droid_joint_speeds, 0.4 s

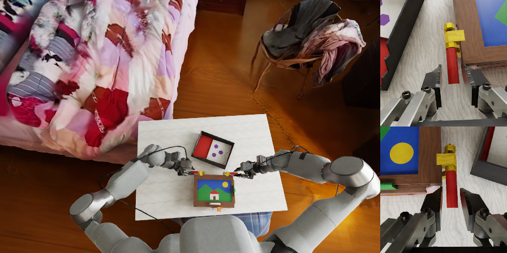R joints -128 -39 43 98 62 15 -27, 389 -206 92, 8 58 -81, 99 -12 1, 24. L joints 13 -47 39 -93 -17 25 58, 414 18 91, -7 -57 -82, -99 12 0, 23. Camera 49 49 1391, 44 -2 -90, -6 -100 -1

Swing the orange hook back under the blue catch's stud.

[0.54, 0.17, -0.21, 0.17, 0.00, -0.13, -0.29, 0.76, -0.15, 0.15, -0.10, -0.19, -0.10, 0.15, 0.18, 0.76]
